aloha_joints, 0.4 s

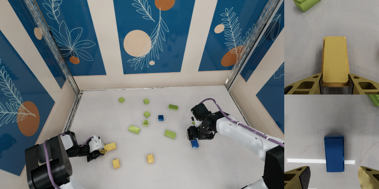R joints 20 92 64 -50 3 19, 303 -205 71, 19 1 -98, 2 -100 0, 56. L joints 27 102 47 -42 53 106, 275 297 27, 30 -74 -61, -95 -31 -9, 28. Camera -56 76 814, 68 0 -74, -2 -100 -3
[0.473, 1.772, 0.812, -0.725, 0.920, 1.852, 0.30, 0.355, 1.608, 1.111, -0.878, 0.058, 0.329, 0.60]

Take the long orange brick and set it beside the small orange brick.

[0.477, 1.823, 0.763, -0.737, 0.971, 1.862, 0.00, 0.351, 1.604, 1.113, -0.876, 0.068, 0.323, 0.60]
